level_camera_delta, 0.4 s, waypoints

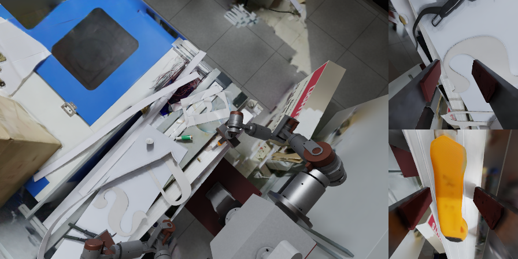R 193 1302 151, -1 100 -1, -65 0 76, 58. L -412 1168 -403, 0 100 0, -56 0 83, 44. Camera 1271, 0 99 16, 100 0 0

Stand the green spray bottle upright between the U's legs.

R501475500501502499499 L500500500500500500501
